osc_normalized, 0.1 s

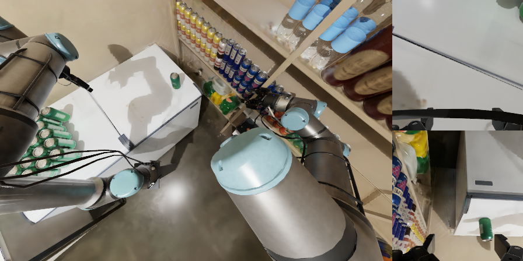R 426 -326 198, 60 59 -54, -70 71 0, 82. L 514 592 199, 0 0 -100, 50 87 0, 79. Camera 80 -1 757, 26 -4 -97, -6 -100 2

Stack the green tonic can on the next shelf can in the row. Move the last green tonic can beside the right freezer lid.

[0.083, 0.138, -0.022, 0.005, -0.001, 0.016, -0.87, -0.037, 0.133, -0.001, 0.000, 0.000, 0.000, -0.82]
